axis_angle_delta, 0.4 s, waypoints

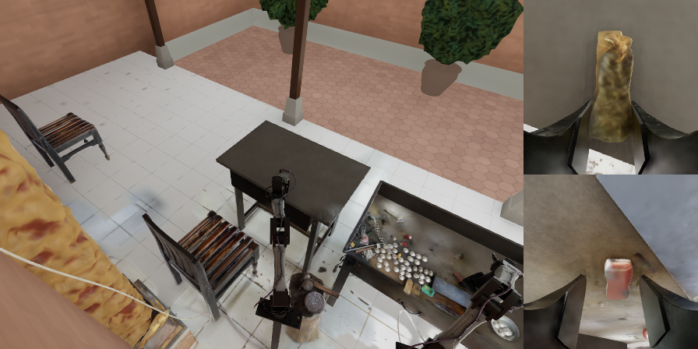R 405 -532 18, 5 5 -100, -59 81 1, 56. L 692 477 65, 92 -2 -40, -3 -100 0, 36. Camera -433 259 1379, 66 21 -72, 30 -95 0

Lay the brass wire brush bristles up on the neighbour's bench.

right position: -0.4 0.2 -0.3; rotation: -0.22 0.66 0.72 1.2; gripper: 5.6
left position: -0.1 0.0 -1.2; rotation: -0.43 0.90 0.00 0.6; gripper: 0.0
